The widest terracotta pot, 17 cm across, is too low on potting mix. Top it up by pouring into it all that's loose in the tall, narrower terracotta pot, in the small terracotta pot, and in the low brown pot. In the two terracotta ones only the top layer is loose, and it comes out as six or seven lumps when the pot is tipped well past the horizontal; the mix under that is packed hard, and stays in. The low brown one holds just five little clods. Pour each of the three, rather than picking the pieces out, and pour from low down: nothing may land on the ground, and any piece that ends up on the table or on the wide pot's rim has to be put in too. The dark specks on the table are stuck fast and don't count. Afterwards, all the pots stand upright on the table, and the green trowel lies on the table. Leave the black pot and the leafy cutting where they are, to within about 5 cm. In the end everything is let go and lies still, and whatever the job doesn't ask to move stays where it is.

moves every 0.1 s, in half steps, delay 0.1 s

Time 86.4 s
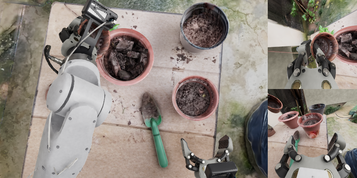C582 R552699249491511599599514507119e573651120 L469672315488562578579553470009e450665198

L467528481490492461492
L468536463490494463492
L473534446493500469492
L481528434494504473492e471508434
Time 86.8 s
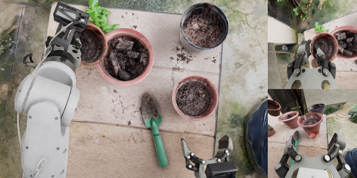C582 R552699249491511599599514507119e573651120 L464677312500568573591531471009e452665193

L485526430494504475492e467504430
L486524427493506479492
L494522426493508479492
L497520428493508479492
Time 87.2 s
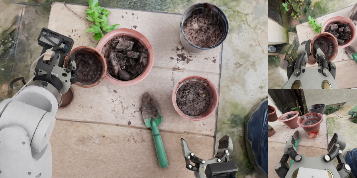C582 R552699249491511599599514507119e573651120 L462682298516570569593512466009e447666180

L497514454496506486492e477494455
L501514453496506488492e473492456
L509516440496510485492
L511524427493510481492
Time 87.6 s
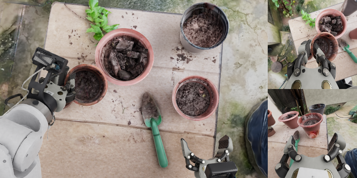C582 R552699249491511599599514507120e573651120 L463686287528570565592500460009e444665170

L503516455494506489492
L509516456494506487492
L520520446493510483492
L522530434491512481492e482478448
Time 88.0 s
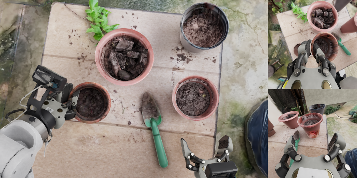C582 R552699249491511599599514507120e573651120 L465689276540569560588489454009e442662161

L513518457494508487492e483486468
L516526461492508489492
L530534457492510485492
L534542448489510483492
